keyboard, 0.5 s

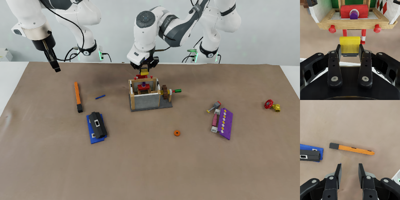R -390 602 625, 0 100 1, -50 0 86, 33. L -9 706 726, -2 97 25, -99 2 -14, 39. Camera 853, 2 80 60, 100 -3 0

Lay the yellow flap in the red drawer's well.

R> x1 L> a1 f17 s1 x39
